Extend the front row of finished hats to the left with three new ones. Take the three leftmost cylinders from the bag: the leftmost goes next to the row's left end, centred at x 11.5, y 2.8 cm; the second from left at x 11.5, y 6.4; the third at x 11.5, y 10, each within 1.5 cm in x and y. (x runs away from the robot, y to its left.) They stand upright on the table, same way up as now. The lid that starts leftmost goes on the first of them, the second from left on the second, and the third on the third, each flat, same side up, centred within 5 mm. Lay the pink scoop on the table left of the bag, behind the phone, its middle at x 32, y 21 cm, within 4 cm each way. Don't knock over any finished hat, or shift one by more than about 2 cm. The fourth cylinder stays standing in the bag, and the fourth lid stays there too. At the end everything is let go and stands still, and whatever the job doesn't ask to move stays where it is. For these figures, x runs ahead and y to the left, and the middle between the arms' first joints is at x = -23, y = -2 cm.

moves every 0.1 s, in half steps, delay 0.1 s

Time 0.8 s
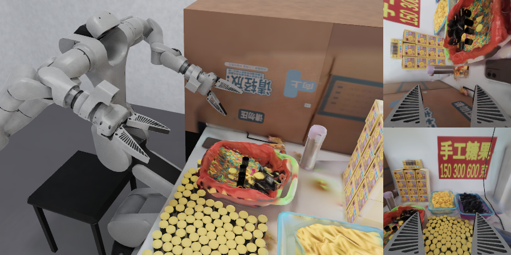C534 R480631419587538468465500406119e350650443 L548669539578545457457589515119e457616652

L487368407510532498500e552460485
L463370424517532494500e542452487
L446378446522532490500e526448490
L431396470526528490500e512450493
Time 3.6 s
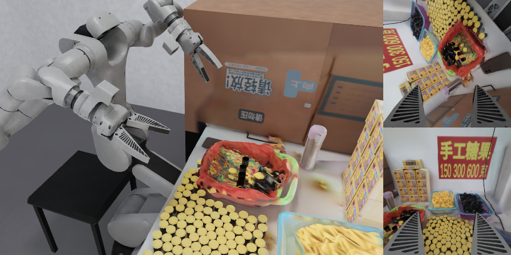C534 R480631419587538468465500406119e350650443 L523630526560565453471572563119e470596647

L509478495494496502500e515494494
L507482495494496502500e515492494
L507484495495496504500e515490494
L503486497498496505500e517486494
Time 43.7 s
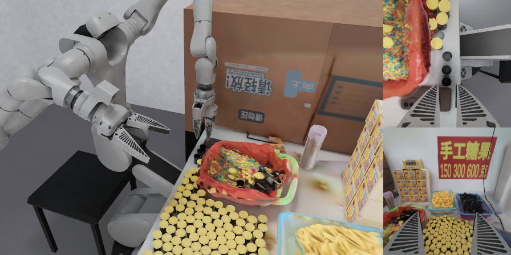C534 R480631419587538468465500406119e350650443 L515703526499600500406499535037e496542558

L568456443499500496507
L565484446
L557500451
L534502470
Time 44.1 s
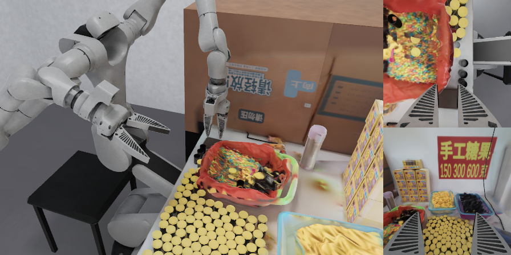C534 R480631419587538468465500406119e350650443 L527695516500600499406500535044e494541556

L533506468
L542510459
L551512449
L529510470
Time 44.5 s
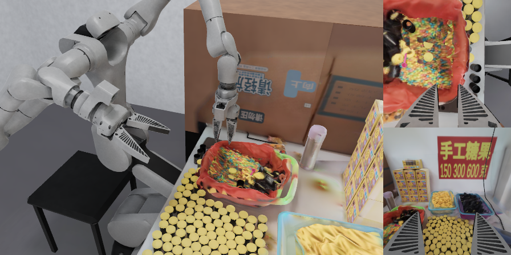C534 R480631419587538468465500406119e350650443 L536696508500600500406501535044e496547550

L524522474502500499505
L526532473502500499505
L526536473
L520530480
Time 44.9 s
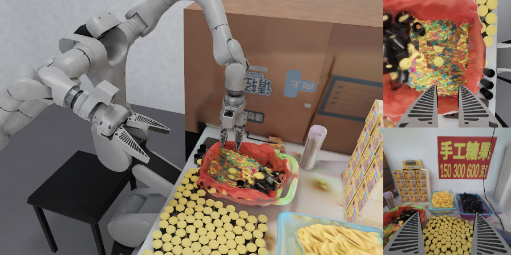C534 R480631419587538468465500406119e350650443 L542701502501600500406501535048e499554545

L516524486
L511520489
L507518491
L505516492
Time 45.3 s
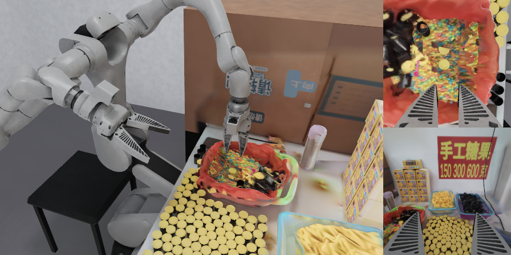C534 R480631419587538468465500406119e350650443 L545705499501600500406501535048e501559541

L504514494
L503512497
L505512496
L504512494
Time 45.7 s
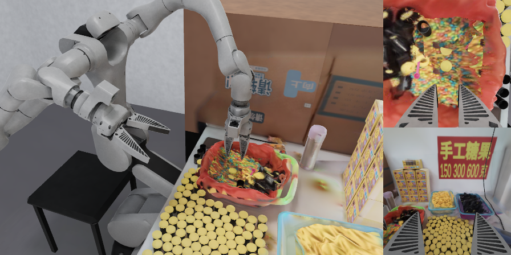C534 R480631419587538468465500406119e350650443 L546708498501600500406501535048e502562540

L502510495
L501504497
hold
hold
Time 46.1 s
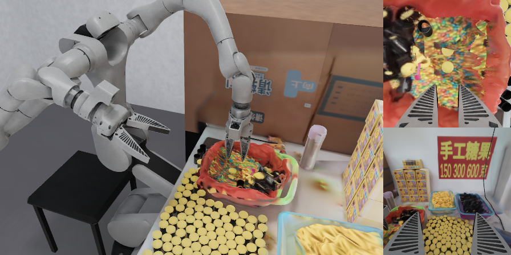C534 R480631419587538468465500406119e350650443 L547709497501600500406501535048e502564539

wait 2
L498518501
L498534501
L500536500
L501530497
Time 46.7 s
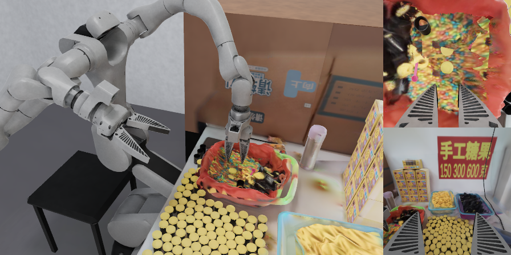C534 R480631419587538468465500406119e350650443 L546713497500600501406500535048e503566538

L501516497500500500495
L502506499500500500495
L502502499500500500495
L502502499500500500491
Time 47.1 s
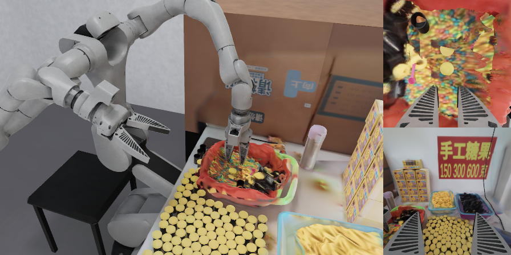C534 R480631419587538468465500406119e350650443 L546715497500600501406500535044e504568538

L502500499500500500495
L502502499499500498491
L502502499499500498491
L502500499500500500491
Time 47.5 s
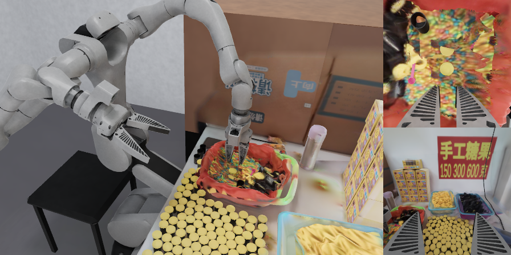C534 R480631419587538468465500406119e350650443 L546716497500600501406500535033e504568538

L502498499500500500491
L502500499499500498491
L500500500500500500491
L500498500500498500491
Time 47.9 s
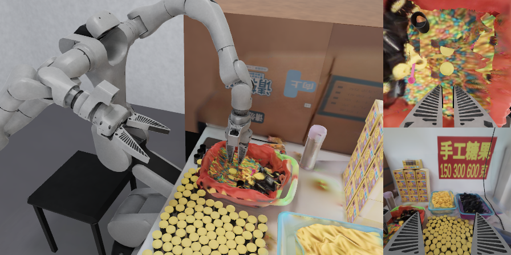C534 R480631419587538468465500406119e350650443 L546716497500600501406500535023e504568538

L500498500500498500495
L500500500500500500495
L500472500500500500495
L498446501500500500506
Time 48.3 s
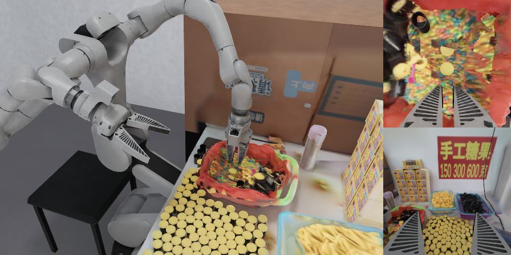C534 R480631419587538468465500406119e350650443 L546715497500600501406500535023e503567538

L481418505
L460404513
L457422516
L463444514
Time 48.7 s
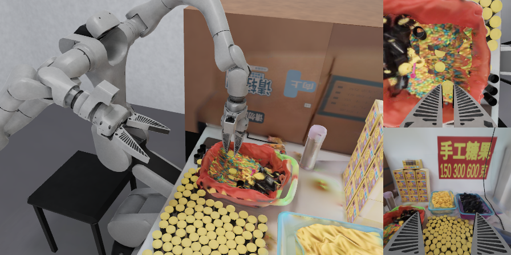C534 R480631419587538468465500406119e350650443 L540701499500600501406499535023e499556541

L479472508
L496488501
hold
hold
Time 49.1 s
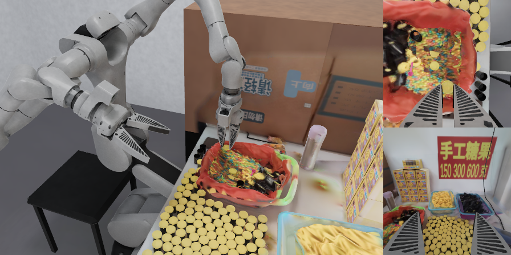C534 R480631419587538468465500406119e350650443 L537696500500600501406500535023e495550544

hold
L487498500e495492504
L449500502496502501500e481478505
L408502511e464460507
L386500525e449452506
L384500543e443450506
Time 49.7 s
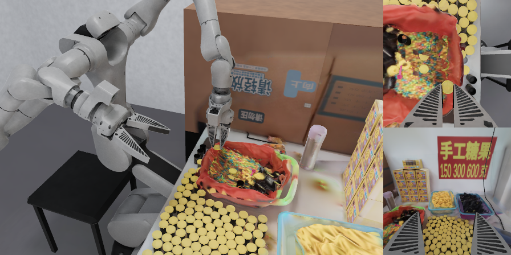C534 R480631419587538468465500406119e350650443 L524697502499600499406500535023e491546545

L404500553502500499500e447458507
L440500539503500497500e463472503
L476498515e483488500
L495500504
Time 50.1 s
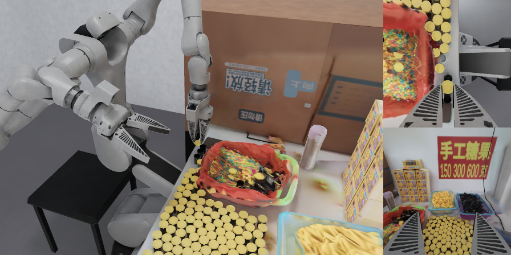C534 R480631419587538468465500406119e350650443 L508697510500600500406500535023e483539546

hold
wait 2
L500520500
L500538500
L496550501
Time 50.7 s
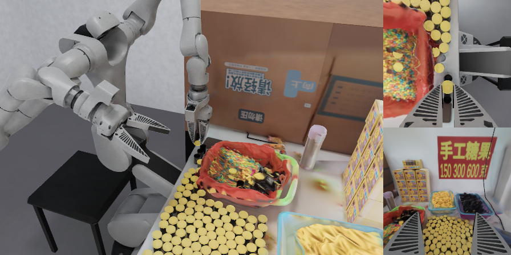C534 R480631419587538468465500406119e350650443 L508699510501600500406501535023e484539546

L496548500
L495542498
L497534497
L497528499
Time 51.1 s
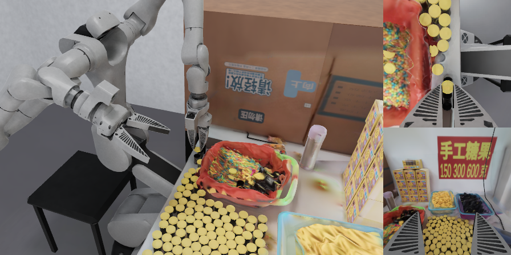C534 R480631419587538468465500406119e350650443 L508707510501600501406501535023e487545542

L497524499
L497520497
L499516496e518514502
L499514498e519512506
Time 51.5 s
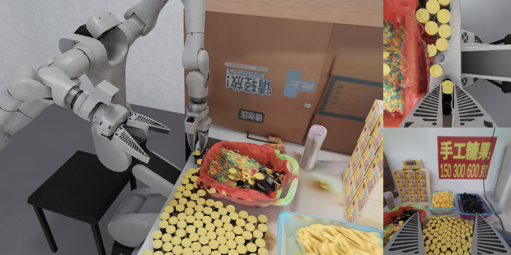C534 R480631419587538468465500406119e350650443 L508711510501600501406501535023e489547540

L499514498
L499514498
L501512497
L501506497
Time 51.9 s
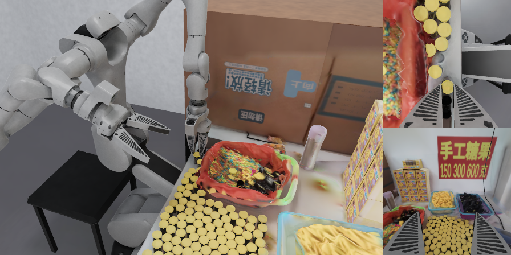C534 R480631419587538468465500406119e350650443 L507713510501600500406500535023e492549541

L502504499
hold
hold
hold
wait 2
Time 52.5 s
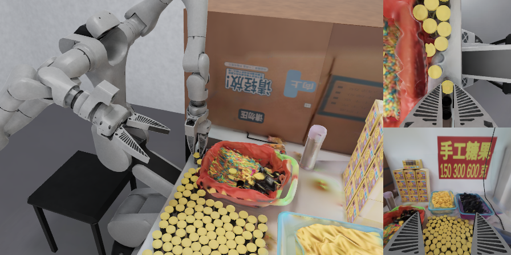C534 R480631419587538468465500406119e350650443 L507714510501600500406500535023e492550541

hold
L502500499500500500516
L500500500500500500516
L500500500500500500511
hold
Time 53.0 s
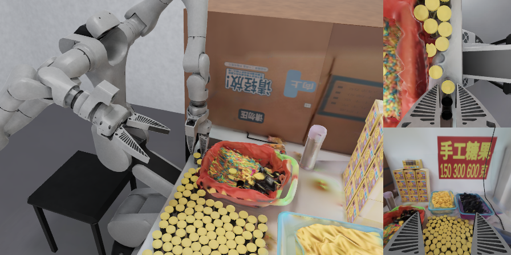C534 R480631419587538468465500406119e350650443 L508714510501600500406501535037e492550540

hold
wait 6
L500476500
L500452500
L507420495
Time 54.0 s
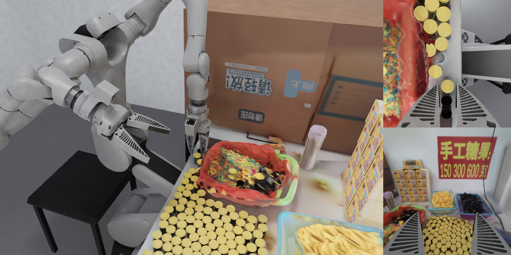C534 R480631419587538468465500406119e350650443 L508712510501600500406500535038e491548541

L512402493
L538426477
L560458465
L559476463
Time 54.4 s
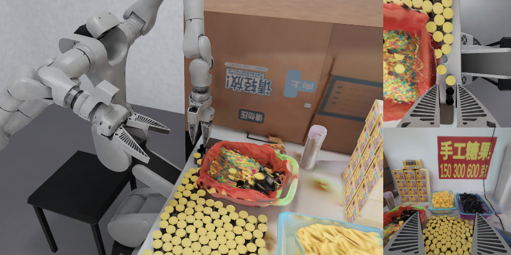C534 R480631419587538468465500406119e350650443 L512698507500600500406500535038e486541546

L554490467
L558498466
L558502466
L555510465501498502505
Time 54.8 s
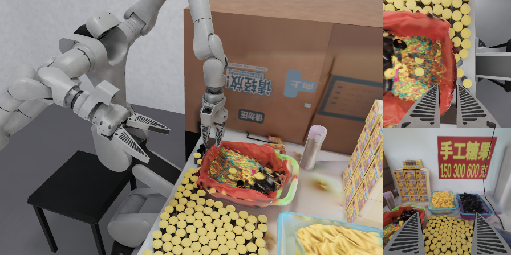C534 R480631419587538468465500406119e350650443 L523695499501600500406501535038e488545542

L556516462501498502505
L551520466
L541530472
L533536479
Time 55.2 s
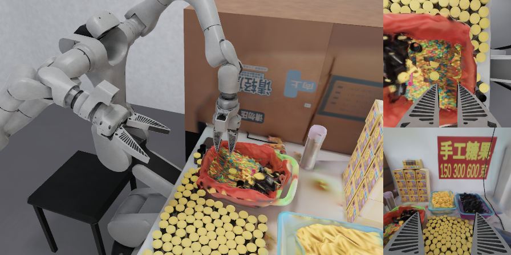C534 R480631419587538468465500406119e350650443 L535698492501600500406501535042e492553537

L523536483e530542493
L518528485e527536498
L512524491
L507512497
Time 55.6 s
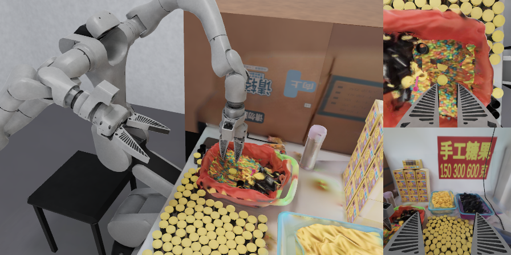C534 R480631419587538468465500406119e350650443 L540704488501600500406501535042e496561535

L504510499
L506512498
L506514498e515516505
L506512498e517514506
